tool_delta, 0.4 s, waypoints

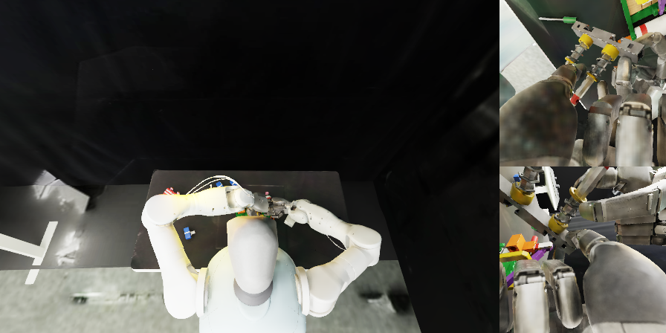R 68 1180 500, -96 -3 -28, 20 -76 -62, 7, tips -32 -89 196, -31 -105 199, -18 -76 102, 2 -77 94, 20 -85 82. L 74 1155 451, 2 100 -2, 90 -1 43, 27, tips -46 82 195, -45 116 196, -20 77 100, 0 79 94, 18 86 83. Camera 1366, 1 84 54, 100 -1 0

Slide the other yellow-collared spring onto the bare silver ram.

R500500500500500500493t500500500i500501500r500500500 L501500473500500500502t500501500i500499500m500500500r500500500
